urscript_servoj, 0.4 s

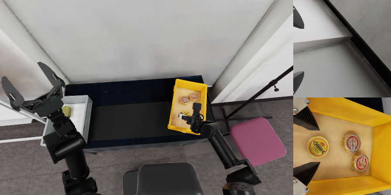R joints -8 -34 22 -88 -70 43 -42, 533 -307 79, 51 -10 -85, -21 -98 -1, 83. L joints -10 20 15 -135 -14 8 13, 431 384 912, 50 20 84, 63 -75 -20, 83. Camera 137 48 1267, 43 -3 -90, -7 -100 0
servoj([-0.1442, -0.5894, 0.3904, -1.5444, -1.2283, 0.7565, -0.7260]) # right
rq_move(1) # right
servoj([-0.1781, 0.3512, 0.2640, -2.3545, -0.2461, 0.1397, 0.2330]) # left
rq_move(0) # left

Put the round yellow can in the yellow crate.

servoj([0.0429, -0.6888, 0.2679, -1.8954, -1.3191, 0.7447, -0.8796]) # right
rq_move(0) # right
